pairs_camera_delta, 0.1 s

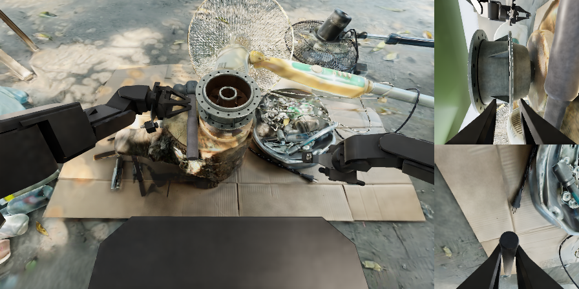R 350 86 602, 12 40 91, 21 -90 37, 16. L -90 -121 575, 100 7 1, -4 49 87, 27. Base. Camera 760, 0 -50 -87

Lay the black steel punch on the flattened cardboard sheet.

R: position x=-8 y=+20 z=+21 rotation rx=-2.2 ry=+0.8 rz=-2.8 grip=-16 | L: position x=+0 y=+0 z=+0 grip=+1 | base forward=+0 left=+0 turn_left=+0.0
